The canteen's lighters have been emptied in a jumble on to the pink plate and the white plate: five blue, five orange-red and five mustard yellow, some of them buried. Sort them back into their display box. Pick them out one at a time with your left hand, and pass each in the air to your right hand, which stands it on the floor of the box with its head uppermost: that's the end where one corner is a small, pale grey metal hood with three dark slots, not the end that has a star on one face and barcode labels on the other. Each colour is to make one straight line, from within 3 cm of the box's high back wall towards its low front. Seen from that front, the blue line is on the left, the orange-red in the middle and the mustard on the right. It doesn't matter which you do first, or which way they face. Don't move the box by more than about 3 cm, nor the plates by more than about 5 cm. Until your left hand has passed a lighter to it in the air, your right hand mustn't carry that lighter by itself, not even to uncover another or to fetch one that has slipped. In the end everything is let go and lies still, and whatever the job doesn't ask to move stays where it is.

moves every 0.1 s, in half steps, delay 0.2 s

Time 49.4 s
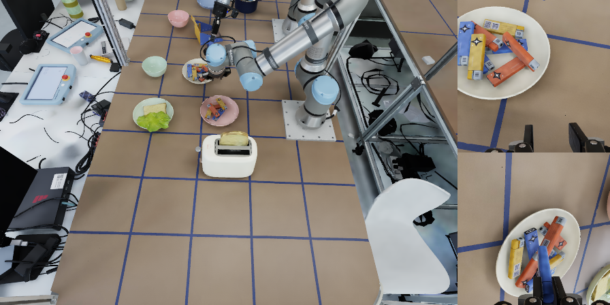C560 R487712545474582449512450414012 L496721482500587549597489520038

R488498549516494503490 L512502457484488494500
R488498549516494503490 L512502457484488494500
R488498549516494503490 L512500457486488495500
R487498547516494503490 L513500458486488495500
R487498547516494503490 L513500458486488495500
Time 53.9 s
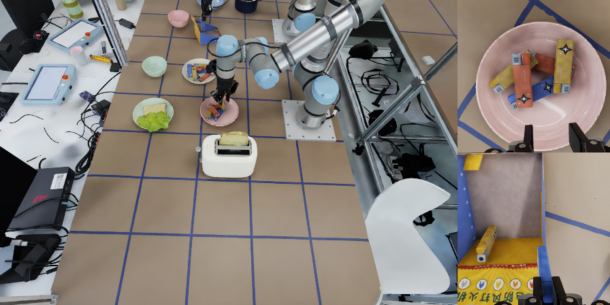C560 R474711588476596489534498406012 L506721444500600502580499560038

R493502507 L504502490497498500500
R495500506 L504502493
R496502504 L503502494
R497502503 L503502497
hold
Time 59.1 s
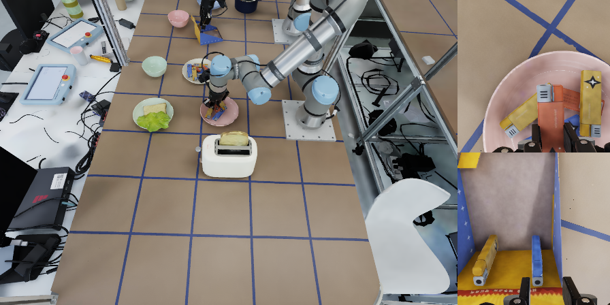C560 R472723589476596489533498406033 L495733449493598520581494559025

R525484463484506499500 L492474541509512502490
R521486462484506499500 L491476543510512504490
R519486461484508499500 L491478543510512504490
R518486459484508499500 L491482546510512504490
R516486458486508501500 L491484546510514504490
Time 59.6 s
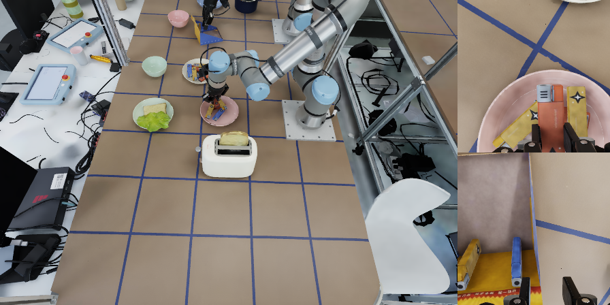C560 R476721584476595483530490405033 L494729455493596526584491553025

R513486458486506501500 L491486546510514504490
R512486457486506501500 L491486546510514504490
R509486457484506499500 L491488546511512502490
R509486457484506499500 L491488546511512502490
R508486456484506499500 L493490547511512502490
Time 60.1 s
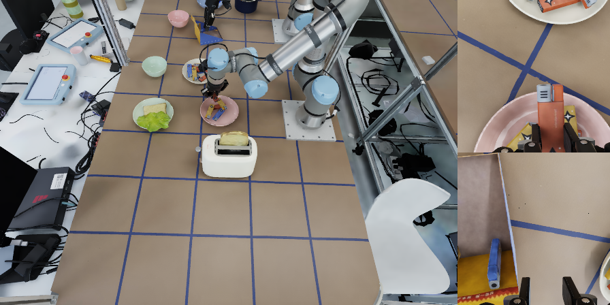C560 R478720577475594476526483405033 L493727462494595532588490546025

R508486456484506499500 L491490549510512504490
R508486456484506499500 L491490549510512504490
R508486456484506499500 L491490549510512504490
R508486456484506499500 L491490546510512504490
R508486456484506499500 L491488546510512504490
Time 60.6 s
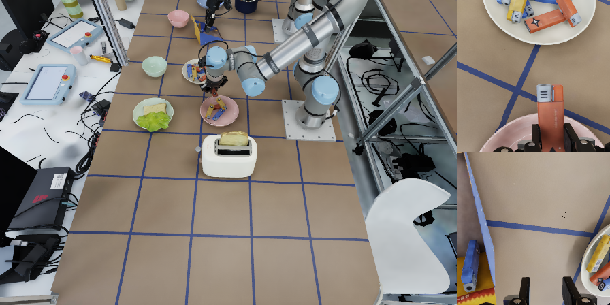C560 R479718571475592469523475406033 L492726470495593538591489540025

R508486456484506499500 L491488546510512504490
R508488456484506499500 L491488546512512505490
R506488457484506499500 L491490549512512505490
R506488457486506498500 L491490549512512505490
R506488457486506498500 L491490549512512505490
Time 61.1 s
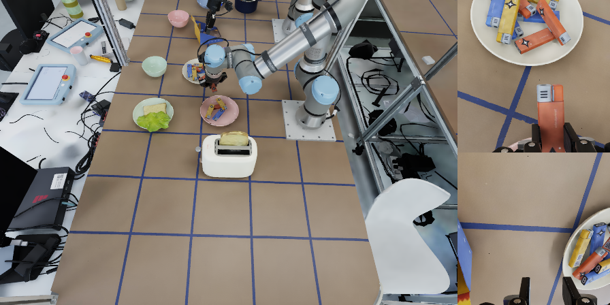C560 R480717565474590464520468407033 L491725476495590542593489535025

R508488456486506498500 L493490547512512505490
R508488456486506498500 L491490546512512505490
R508488456484506497500 L491490546512512505490
R508488456484506497500 L491490546512512505490
R508490456484506497500 L491488549510512504490
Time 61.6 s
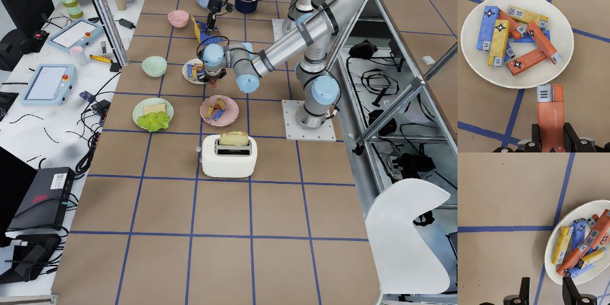C560 R481715558474587457516460410033 L490724484496587549596489527025

R508490456484506497500 L491488549512512505490
R508490456484506497500 L491488549512512505490
R506488454484506497500 L491488549512512505490
R506488454484506497500 L491490549510512507490
R506488454484506497500 L491490549510512507490
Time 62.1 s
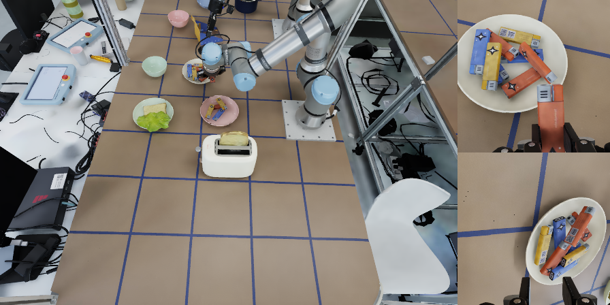C560 R482713552474583451513453413033 L489723491497584554597490521025

R508490456484506497500 L491490546510510507490
R508490456484506497500 L491490546510510507490
R509490457484506497500 L491488546510510507490
R508490456484504497500 L491488546510510507490
R508488456484504497500 L490488547512512508490
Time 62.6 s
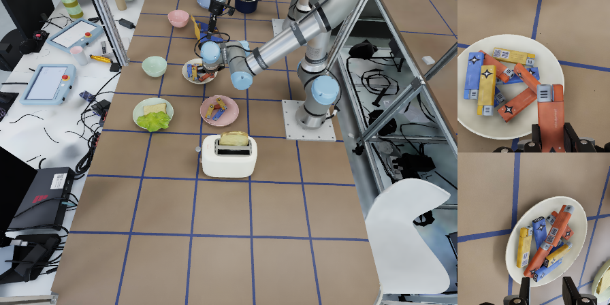C560 R483712546474580446509447416033 L488722497498582558598491516025

R508488456484504497500 L490488547512512508490
R506488457486504495500 L490488547512510508490
R505492467490504496500 L492490536509508505490
R506492470490504496500 L492492533509508505490
R504492471491504498500 L492492530507506504490
